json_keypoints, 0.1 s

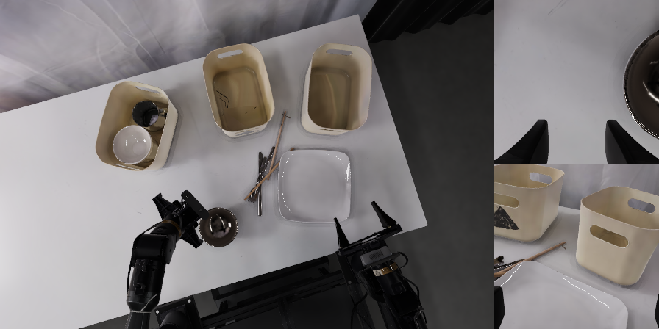R 179 -277 178, 97 11 -24, 14 -98 12, 100. L 315 154 153, 21 -14 -97, -91 -39 -14, 36. Camera 338 -24 918, 7 -2 -100, -28 -96 0
{"right": {"points": [63.6, -290.2, 206.2, 171.1, -218.3, 170.7, 187.7, -336.1, 184.5]}, "left": {"points": [289.8, 170.9, 268.7, 290.1, 143.4, 148.6, 340.8, 165.4, 156.6]}}

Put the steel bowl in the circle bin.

{"right": {"points": [63.6, -290.2, 206.3, 171.1, -218.3, 170.8, 187.7, -336.2, 184.6]}, "left": {"points": [221.5, 146.8, 247.3, 216.1, 119.6, 127.2, 269.6, 134.7, 134.5]}}
